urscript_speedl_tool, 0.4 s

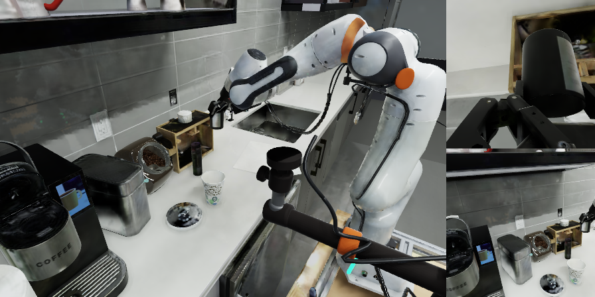R -27 435 1068, -41 80 43, -73 0 -68, 62. Camera 851, 0 50 87, 100 0 0

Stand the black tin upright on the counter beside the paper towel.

speedl(in_tool([0.101, 0.048, 0.176, -0.05, 0.07, -0.04]), a=5)
rq_move(191)
